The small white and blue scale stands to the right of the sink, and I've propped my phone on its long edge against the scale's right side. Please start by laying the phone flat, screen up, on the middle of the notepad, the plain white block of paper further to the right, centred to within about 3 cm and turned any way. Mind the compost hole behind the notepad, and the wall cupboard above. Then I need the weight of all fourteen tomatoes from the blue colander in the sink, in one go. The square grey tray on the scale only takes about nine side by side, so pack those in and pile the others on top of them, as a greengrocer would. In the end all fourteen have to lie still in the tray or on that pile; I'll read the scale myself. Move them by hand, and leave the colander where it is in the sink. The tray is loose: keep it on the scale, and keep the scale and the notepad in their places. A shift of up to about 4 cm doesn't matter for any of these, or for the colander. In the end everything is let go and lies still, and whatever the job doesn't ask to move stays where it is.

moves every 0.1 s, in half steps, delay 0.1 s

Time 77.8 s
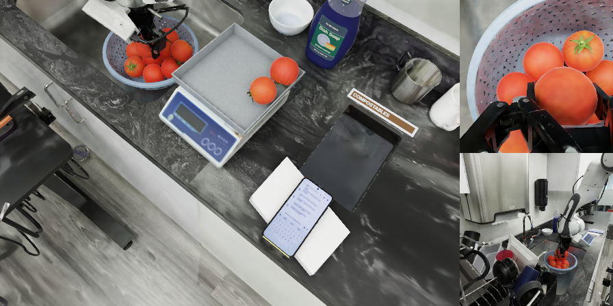C565 R462674402500600499422501562058e395520375

R544362420495502493490
R546368419493502491490
R548372421493500491490
R552382419493500491490
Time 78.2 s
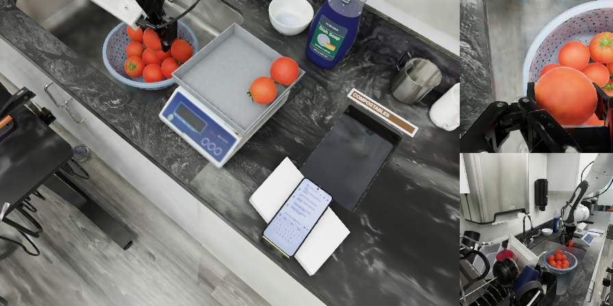C565 R473655391504600496423506563058e390510367

R558388418493502491490
R560408421495502491490
R561424427495500493490
R562438433495500493490
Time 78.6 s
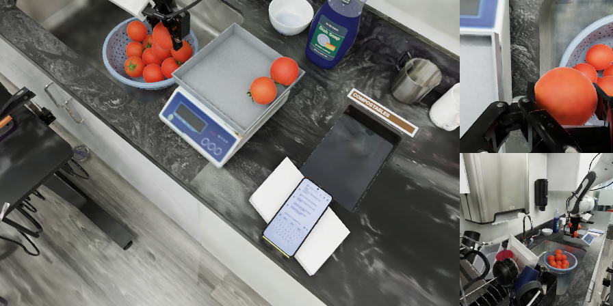C565 R482641379508599493424511564058e386505361

R564452433495498495490
R568460431495498493490
R571464428493498493490
R575472426493498493490
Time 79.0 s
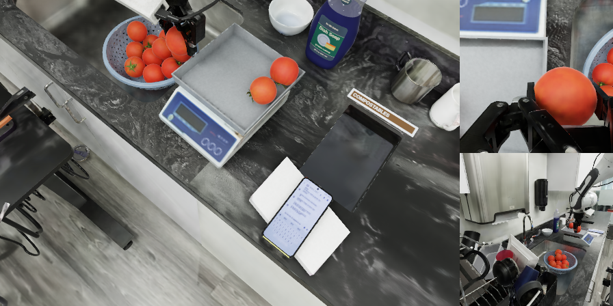C565 R490634369511599491425514565058e387504358

R579482425493498493490
R581490425491498493490
R583498425491498495490
R585502424491498495490
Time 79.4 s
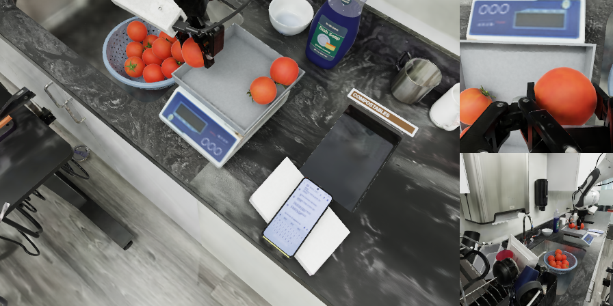C565 R499631358514598489426518565058e390506356

R587502426493498495490
R568502447495498495490
R568504449495498495490
R570504448495498495490
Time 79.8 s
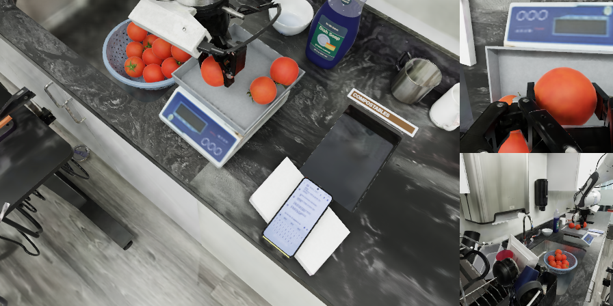C565 R509631348516598485426521564058e395510355

R577502441497500494490
R564502453e540530481
R557520460
R549534471499498496490
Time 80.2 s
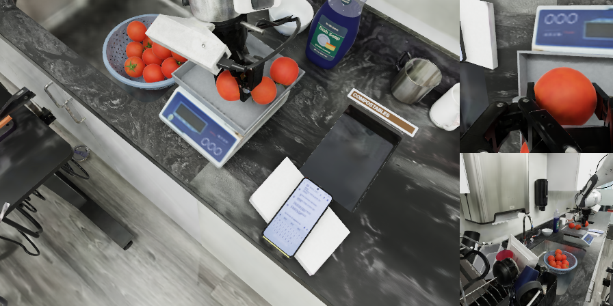C565 R515631341517597483427524564058e399513354

R544542478
R537544487
R532540496
R528534500503498494490
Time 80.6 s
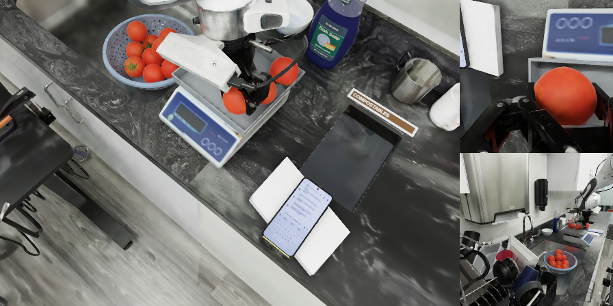C565 R519637336516597482427524564058e404517353

R527526503503498494490
R525516503503500494490
R525514503503500494490
R525514503503500494490
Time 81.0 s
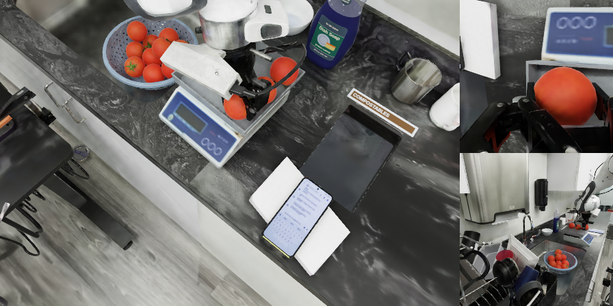C565 R519641336516597481426524563058e406520354

R523518503505500493490
R522520501505500493490
R522514501505500493490
R522508501503498494490
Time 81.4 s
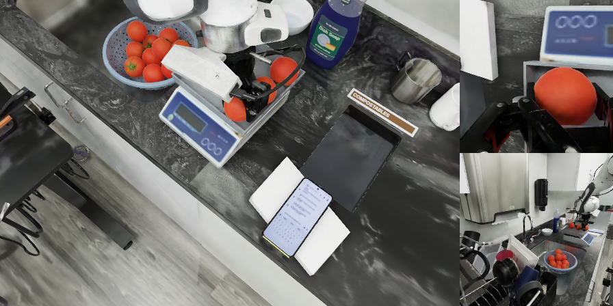C565 R519643336516597481427524563058e407521354

R520504499503498494490
R520502499503498494490
R520502499503498494490
R520502499503498494490
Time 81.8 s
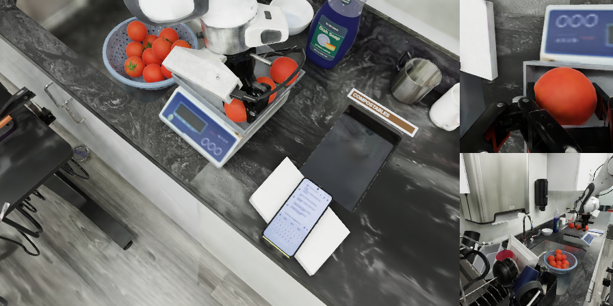C565 R520643336516597482427524563058e407521354

R518502500503500494490
R512502500
R506502501
R503502504
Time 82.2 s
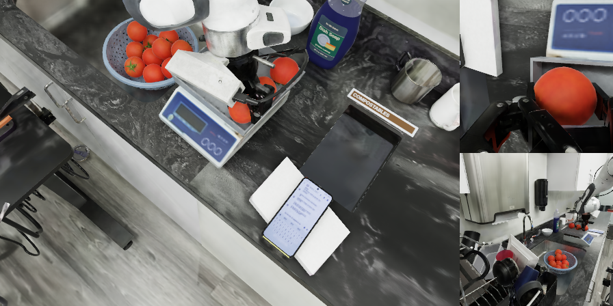C565 R522643336519597483427526564058e408522353

hold
hold
hold
hold
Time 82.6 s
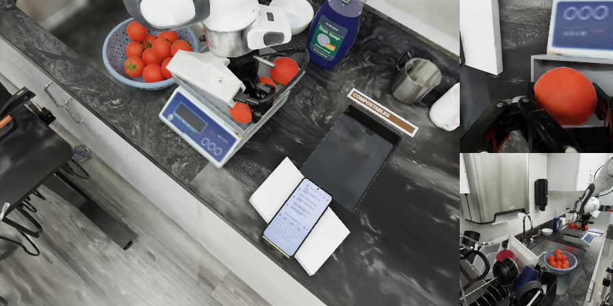C565 R522644336520597483427526564058e408522353

hold
R498500500500500500521
R498500500500500500521
R498500500500500500521
R498500500500500500514
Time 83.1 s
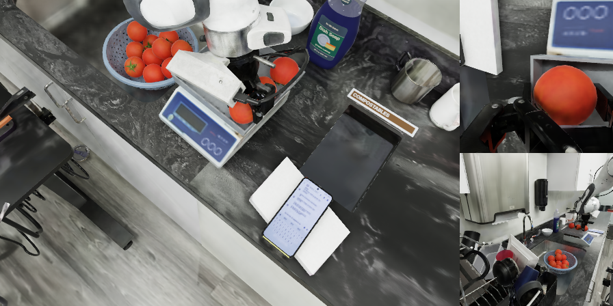C565 R522644336519597483427526564070e408522353

hold
hold
hold
hold
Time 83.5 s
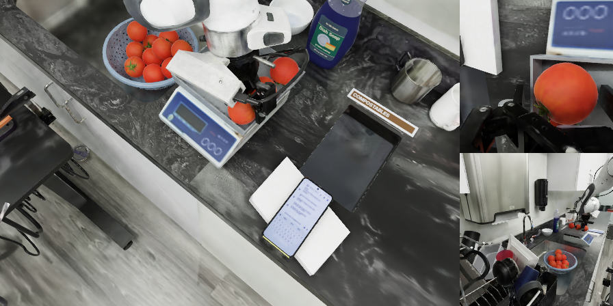C565 R522644336519597483427526564080e408522353

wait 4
R494468503
R491436507
R476426531500506502500
R461424554501514504500
R449440559501520504500
R438462569501524504500
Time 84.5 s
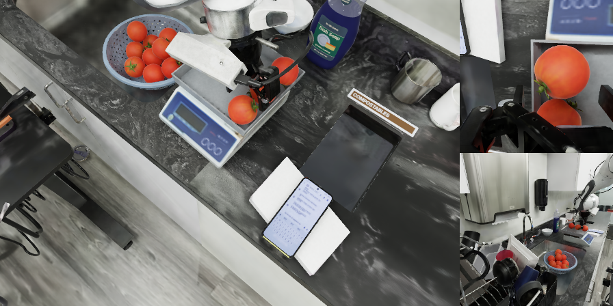C565 R523636341521597484429526565080e405519355

R430480570501528506500
R428488568499530506500
R429490570499532506500
R430488570499532504500
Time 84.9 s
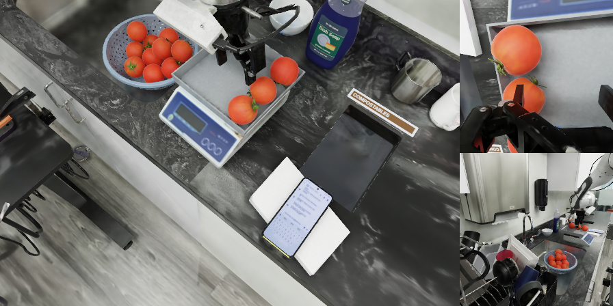C565 R517634354518597484436524573080e400516360

R432486567499532504500
R432488565499532504500
R432490565499534504500
R434494563499534504500
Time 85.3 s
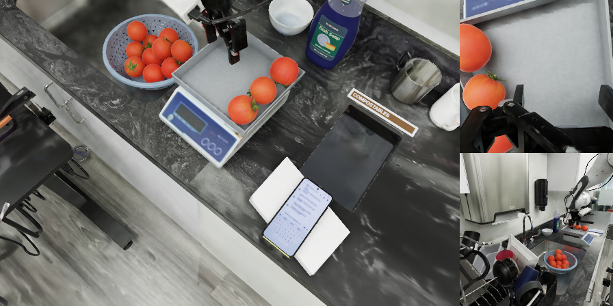C565 R510635368515598484446522582080e397515365

R434500563499534504500
R436506563499536504500
R437508561499534504500
R439516560499534504500
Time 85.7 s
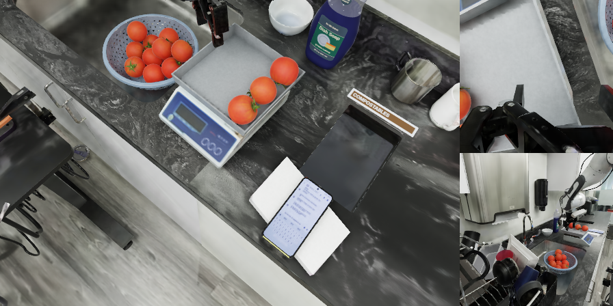C565 R503636380512598483458520589080e393515369

R442526562499534504500
R445532560499534504500
R449544559498534502500
R453552559498534502500
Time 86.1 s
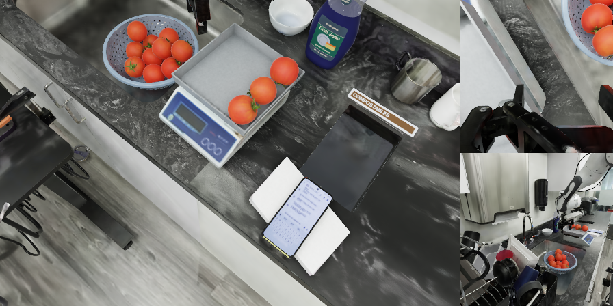C565 R495640392509598483471518594080e391515374

R457554558498534502500
R461558560498534502500
R468556561498534502500
R473554558500530502500e512536529
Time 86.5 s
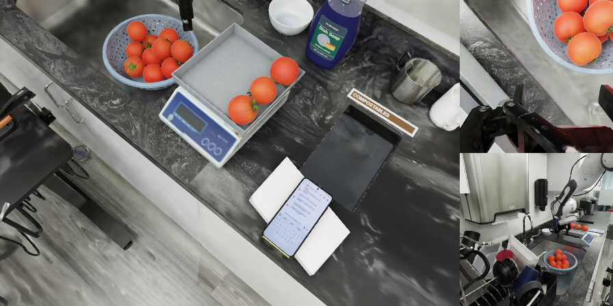C565 R488648401506598483484517597080e390519379

R483542543498524500500e511530521
R490540530498520500500
R497536521498518500500
R500534516500516500500
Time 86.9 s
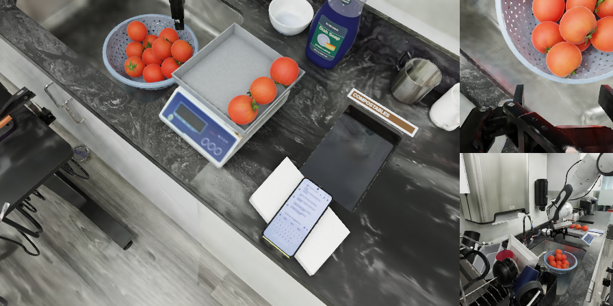C565 R484655408503599483493517598080e391523383

R500532514500514500500
R502528512500512500500
R501524510498512500500
R503522510498512500500
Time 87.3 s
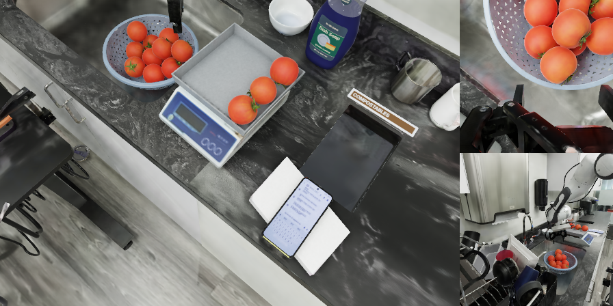C565 R483659410502599483497517599080e392525385

R503520510500510498500
R501520510500510500500
R501518508500510500500
R503512506498508500500
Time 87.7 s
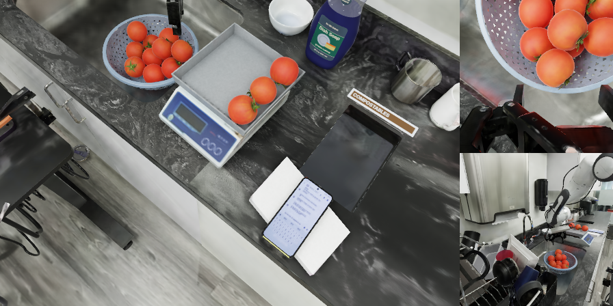C565 R483661411502599483499517599080e392527386

R505508505498508498500
R506504503500506498500
R506502503500506498500
R504502501498506500500
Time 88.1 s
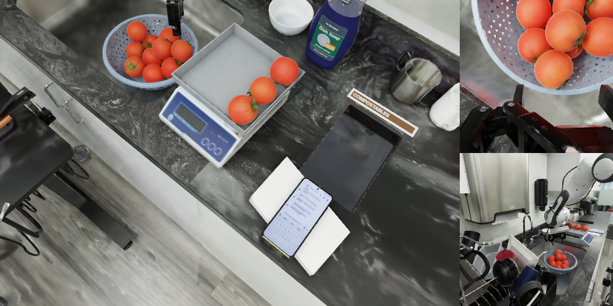C565 R482663412502599484500516599080e393528386

R502502502498506500500
hold
hold
hold
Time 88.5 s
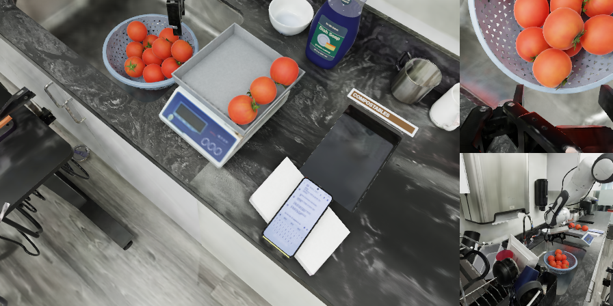C565 R483663412502599484502516599080e393528386

hold
R499498496
R499498496
R499498496
